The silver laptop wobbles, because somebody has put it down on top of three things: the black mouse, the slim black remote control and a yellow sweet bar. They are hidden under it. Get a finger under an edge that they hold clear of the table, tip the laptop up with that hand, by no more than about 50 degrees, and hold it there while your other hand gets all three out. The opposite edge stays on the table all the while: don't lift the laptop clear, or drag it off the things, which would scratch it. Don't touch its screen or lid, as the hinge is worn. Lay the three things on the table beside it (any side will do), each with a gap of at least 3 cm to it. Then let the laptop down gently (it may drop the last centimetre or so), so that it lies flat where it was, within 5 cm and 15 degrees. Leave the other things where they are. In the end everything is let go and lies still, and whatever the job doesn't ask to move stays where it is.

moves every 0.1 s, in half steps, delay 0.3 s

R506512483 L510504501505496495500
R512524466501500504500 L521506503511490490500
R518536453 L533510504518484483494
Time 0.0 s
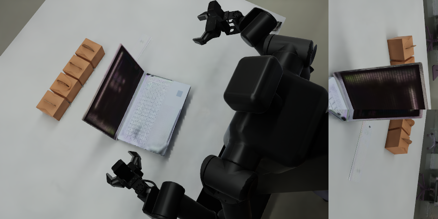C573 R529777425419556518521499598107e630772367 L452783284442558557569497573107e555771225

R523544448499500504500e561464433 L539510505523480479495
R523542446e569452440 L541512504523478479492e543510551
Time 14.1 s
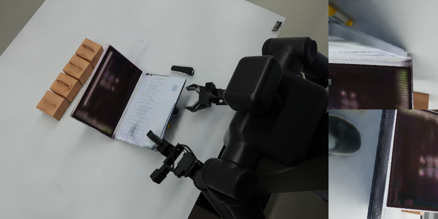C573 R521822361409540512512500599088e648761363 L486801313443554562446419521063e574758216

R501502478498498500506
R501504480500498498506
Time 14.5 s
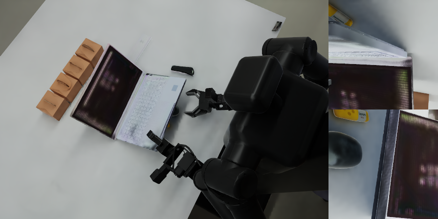C573 R521822355409540510511500599088e648761361 L486801313443554562446419521063e574758216

R500500488
R500500488
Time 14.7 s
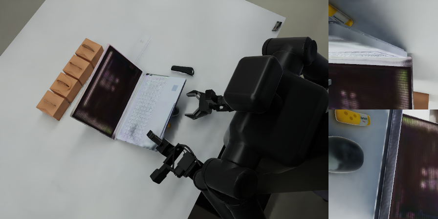C573 R521823353409541509510500599093e648761360 L486801313443554562446419521063e574758216

R500502488
R502502488500498500500
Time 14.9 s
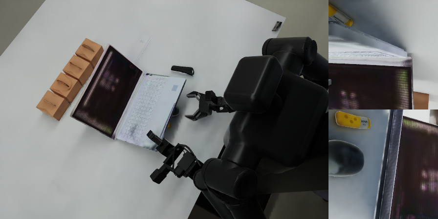C573 R521822351409541509510500600093e647761360 L486801313443554562446419521063e574758216

R501502492
R502502498
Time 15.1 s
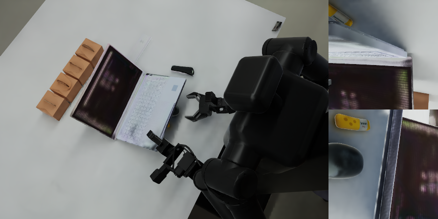C573 R521822350409541509510500600093e647762359 L486801313443554562446419521063e574758216

hold
hold
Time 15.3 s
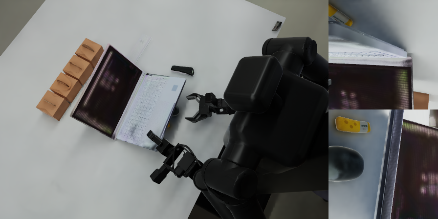C573 R521822349409541509509500600093e647762359 L486801313443554562446419521063e574758216

R484508502500502498500
R466516503500506498500
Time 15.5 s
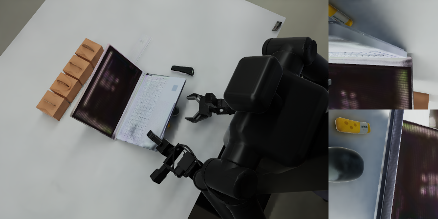C573 R521822349409540508509500600093e647762359 L486801313443554562446419521063e574758216

R452516503500508502500
R452516503500506502500
R468510504e469520510
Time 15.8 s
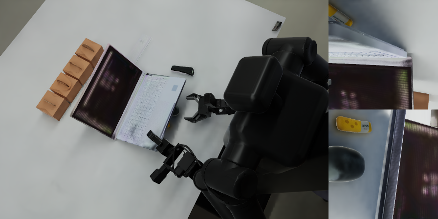C573 R519824349409541509510500599093e646763358 L486801313443554562446419521063e574758216

R472508504e472518518
R472512504502502498500
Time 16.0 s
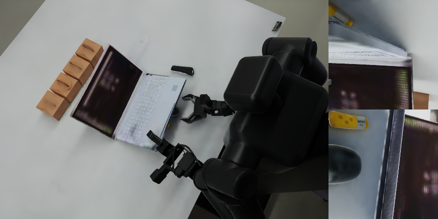C573 R515825349409541512513500599093e642766357 L486801313443554562446419521063e574758216

R472508504
R480504501
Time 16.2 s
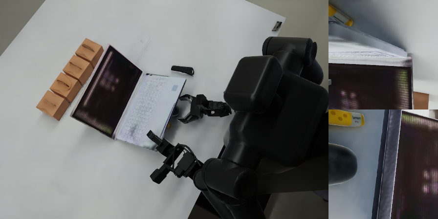C573 R512826350409540513514501599093e639767357 L486801313443554562446419521063e574758216

R484506502e483510523
R486506502e483510526
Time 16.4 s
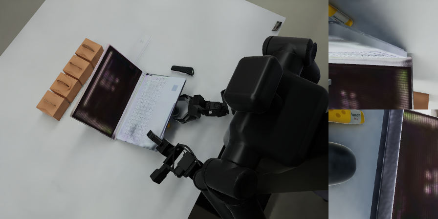C573 R509827350410541513514500599093e636769358 L486801313443554562446419521063e574758216

R486504502
R488504500
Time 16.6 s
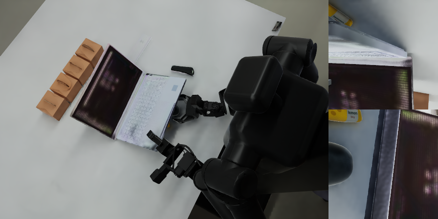C573 R507828350410541514515500599093e634770358 L486801313443554562446419521063e574758216

R490506501
R490504501e486506518
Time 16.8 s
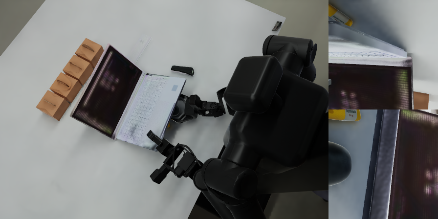C573 R505828351410541514515500599093e633771360 L486801313443554562446419521063e574758216

R492504501e489504522
R494502501500498502460
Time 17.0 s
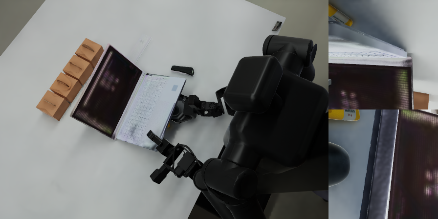C573 R504828351410541514515499599093e632772361 L486801313443554562446419521063e574758216

R498502500500500500460
R500502500500500500460
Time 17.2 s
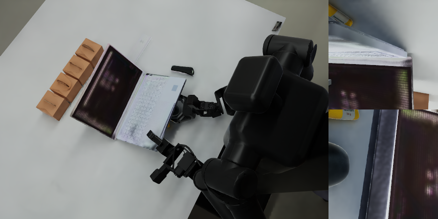C573 R503829351410541514515500599093e631772362 L486801313443554562446419521063e574758216

R500500500500500500460
R500500500500500500460
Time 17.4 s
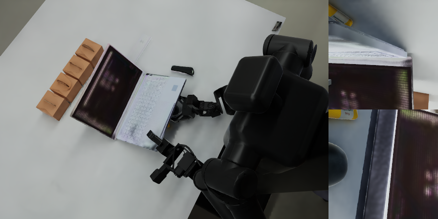C573 R503829351410541513515500599075e630772363 L486801313443554562446419521063e574758216

R500500500500500500460
R521490507500500500460
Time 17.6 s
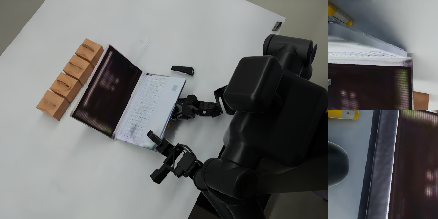C573 R503829351410541513515500599063e630772363 L486801313443554562446419521063e574758216

R543482516
R564486522
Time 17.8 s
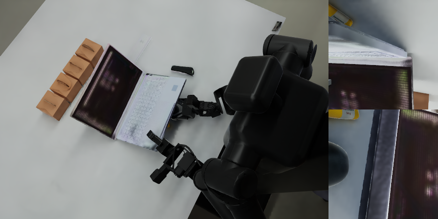C573 R503829351410541513515500599063e630772363 L486801313443554562446419521063e574758216

R570492523
R574498524
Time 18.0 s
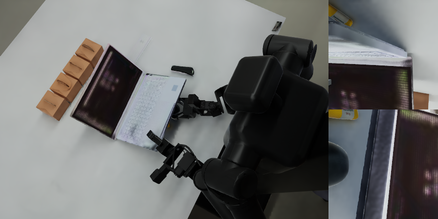C573 R505828352410541513514500599063e632771364 L486801313443554562446419521063e574758216

R572498524
R572496524
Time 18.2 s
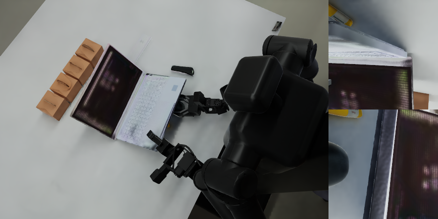C573 R511826354409540513514500599063e637768367 L486801313443554562446419521063e574758216

R572496524
R572496524
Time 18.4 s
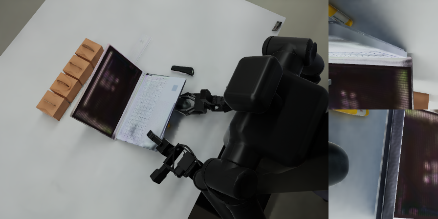C573 R518826356409540513514500599063e643764369 L486801313443554562446419521063e574758216

R572496524
R572496522
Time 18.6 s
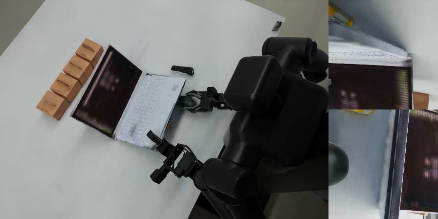C573 R525825359409540513514500599063e647760372 L486801313443554562446419521063e574758216

R574498522e538454509
R574498522e535454507
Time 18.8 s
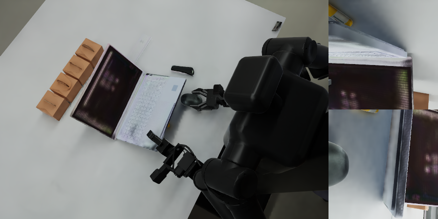C573 R532824361409540513514500599063e651756374 L486801313443554562446419521063e574758216

R570500523
R546502514
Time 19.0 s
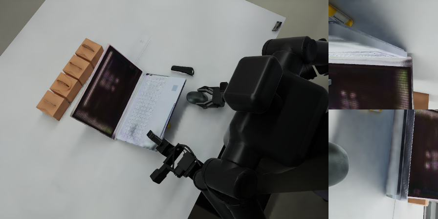C573 R539824364409540513514500599063e655751376 L486801313443554562446419521063e574758216

R538504511
R536504513
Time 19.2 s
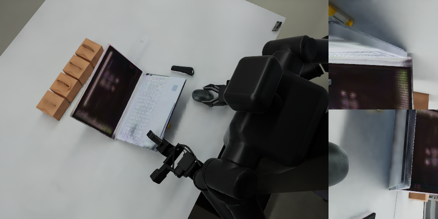C573 R546823366409540513515500599063e658747377 L486801313443554562446419521063e574758216

R538508513
R529506508
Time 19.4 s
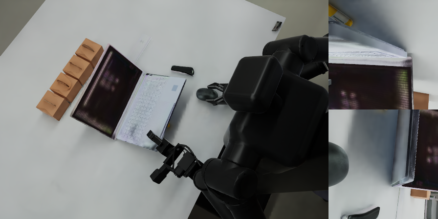C573 R550823367410540513514500599063e659745378 L486801313443554562446419521063e574758216

R519512505
R512514502
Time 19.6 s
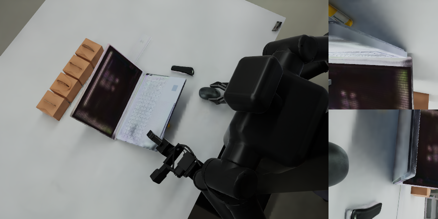C573 R553823369410540513515500599063e660743379 L486801313443554562446419521063e574758216

R508514503
R504512501
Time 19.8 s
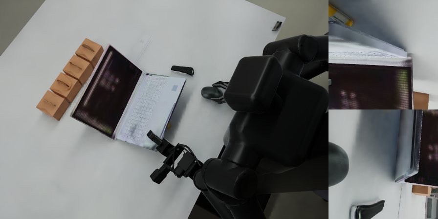C573 R555824369410541513514500599063e661742379 L486801313443554562446419521063e574758216

R504512501
R504510501
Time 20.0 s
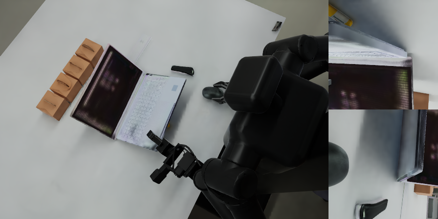C573 R557826370410541513514500599063e661742379 L486801313443554562446419521063e574758216

R504508501
R502506500500500500524
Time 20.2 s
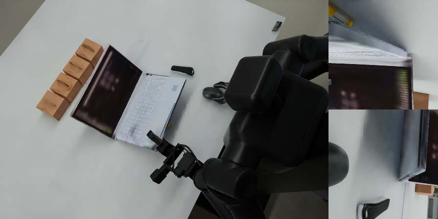C573 R557827370410541513515500599063e660743379 L486801313443554562446419521063e574758216

R500504500500500500524
R500500500500500500521
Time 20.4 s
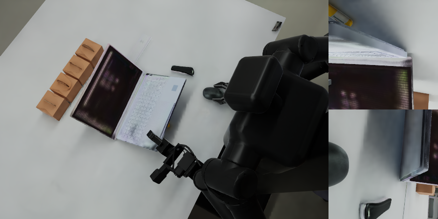C573 R558828370410541513515500599063e660743378 L486801313443554562446419521063e574758216

R500500500500500500506
hold
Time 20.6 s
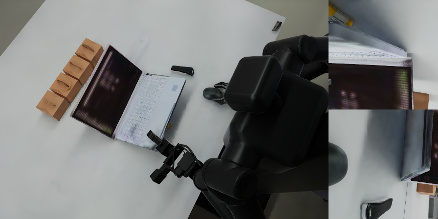C573 R558828370410541513515500599072e660744378 L486801313443554562446419521063e574758216

hold
R506478499
